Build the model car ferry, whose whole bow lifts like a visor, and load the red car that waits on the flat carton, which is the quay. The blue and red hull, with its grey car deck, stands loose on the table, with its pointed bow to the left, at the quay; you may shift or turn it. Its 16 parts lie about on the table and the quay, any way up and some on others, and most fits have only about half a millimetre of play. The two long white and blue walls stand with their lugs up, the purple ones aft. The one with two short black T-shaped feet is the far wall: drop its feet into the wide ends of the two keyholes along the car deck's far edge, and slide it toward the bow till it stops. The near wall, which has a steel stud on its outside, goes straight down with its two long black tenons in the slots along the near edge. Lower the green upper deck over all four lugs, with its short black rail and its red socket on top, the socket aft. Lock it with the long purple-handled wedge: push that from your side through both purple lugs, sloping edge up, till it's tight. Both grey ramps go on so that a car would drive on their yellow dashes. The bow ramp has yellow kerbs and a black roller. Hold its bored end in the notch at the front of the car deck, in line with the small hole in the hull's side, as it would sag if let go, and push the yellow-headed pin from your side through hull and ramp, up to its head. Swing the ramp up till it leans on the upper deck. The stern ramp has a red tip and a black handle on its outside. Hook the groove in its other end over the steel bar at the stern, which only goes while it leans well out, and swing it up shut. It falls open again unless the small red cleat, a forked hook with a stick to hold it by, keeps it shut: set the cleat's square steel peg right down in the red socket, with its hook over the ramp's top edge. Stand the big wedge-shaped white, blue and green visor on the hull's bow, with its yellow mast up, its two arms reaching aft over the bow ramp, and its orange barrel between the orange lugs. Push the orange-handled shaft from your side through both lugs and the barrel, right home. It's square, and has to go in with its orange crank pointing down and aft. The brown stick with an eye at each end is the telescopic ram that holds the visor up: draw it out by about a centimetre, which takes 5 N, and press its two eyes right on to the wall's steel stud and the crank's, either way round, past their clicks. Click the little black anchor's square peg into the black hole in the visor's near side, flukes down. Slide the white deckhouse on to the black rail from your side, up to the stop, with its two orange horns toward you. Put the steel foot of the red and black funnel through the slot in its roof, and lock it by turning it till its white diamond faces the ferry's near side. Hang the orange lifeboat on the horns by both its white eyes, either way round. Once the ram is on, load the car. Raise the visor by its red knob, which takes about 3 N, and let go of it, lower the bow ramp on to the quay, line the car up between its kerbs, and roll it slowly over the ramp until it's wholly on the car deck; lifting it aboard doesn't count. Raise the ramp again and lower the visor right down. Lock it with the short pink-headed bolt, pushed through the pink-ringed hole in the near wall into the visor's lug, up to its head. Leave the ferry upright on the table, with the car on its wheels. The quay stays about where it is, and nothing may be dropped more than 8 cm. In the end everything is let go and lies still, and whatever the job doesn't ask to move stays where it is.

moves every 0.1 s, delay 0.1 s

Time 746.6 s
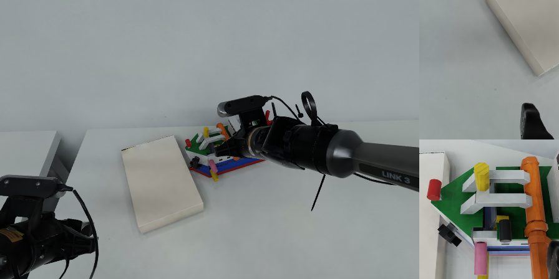C547 R510612351478571566595501531000 L440604300508579560599500487026

R481524479498498499500
R484530482497498498500
R486534481496498497500
R487531482496498498500
R489523484497498498500
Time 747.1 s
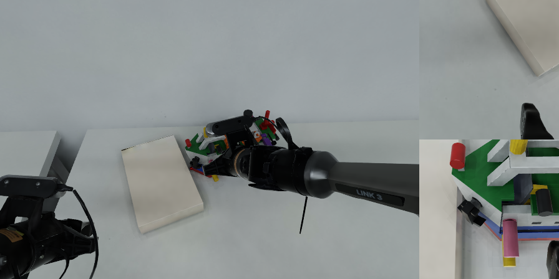C547 R505622346478573565595501531000 L440604300508579560599500487026

R490519485498498498500
R491517486498498498500
R492516487498498498500
R493514487498498499500
R494513487
